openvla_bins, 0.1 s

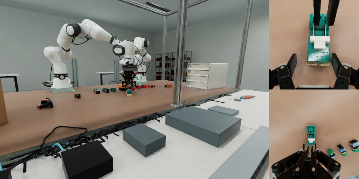R -52 -64 1175, -3 90 43, -99 1 -10, 13. L -46 3 1223, 10 80 -58, -99 3 -14, 67. Camera 245, 1 -99 -17

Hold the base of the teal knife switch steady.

128 128 128 128 128 128 33 128 128 128 128 128 128 194
